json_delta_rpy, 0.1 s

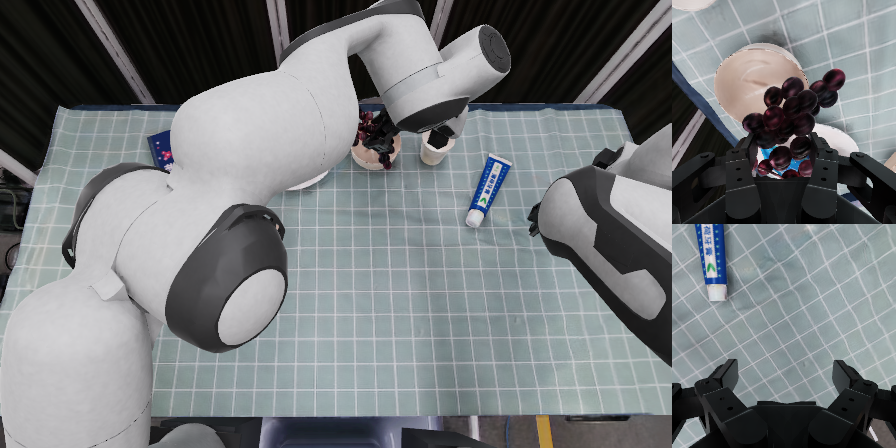R 404 -356 204, -1 0 -100, -46 -89 0, 84. L 643 -41 136, 16 42 -89, -96 27 -4, 45. Camera 156 1 867, 36 2 -93, 8 -100 0

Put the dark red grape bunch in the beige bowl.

{"left": {"position": {"x": 5.1, "y": -1.2, "z": -8.3}, "rotation": {"roll": 0.3, "pitch": -0.1, "yaw": -0.4}, "grip": 0.06}}
